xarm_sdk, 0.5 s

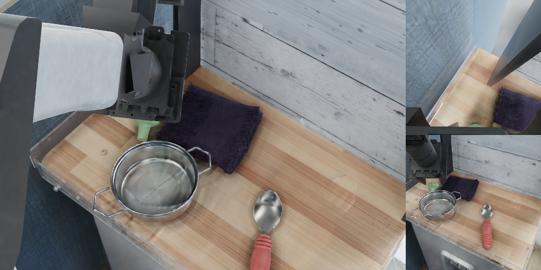R 315 166 26, 56 32 -76, 50 -87 0, 50. Camera 9 -160 588, 46 36 -81, 62 -79 0
arm.set_servo_cartesian([315.4, 165.8, 26.4, -180.0, -40.3, 29.7])
arm.set_gripper_position(570)

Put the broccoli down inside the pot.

arm.set_servo_cartesian([309.7, 162.0, 19.3, -179.9, -39.1, 29.4])
arm.set_gripper_position(431)
